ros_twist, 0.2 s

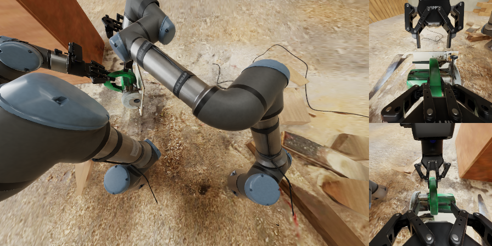R 531 351 325, -23 56 -80, 93 38 -1, 87. L 496 430 281, 28 -65 -71, -92 -39 0, 31. Camera 68 5 765, 35 4 -93, 6 -100 -2

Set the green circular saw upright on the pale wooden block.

right_twist: {linear: {x: 0.002, y: 0.000, z: 0.002}, angular: {x: 0.00, y: 0.00, z: 0.00}}
right_gripper: {position: 0.088}
left_twist: {linear: {x: 0.000, y: 0.000, z: 0.000}, angular: {x: 0.00, y: 0.00, z: 0.00}}
left_gripper: {position: 0.000}
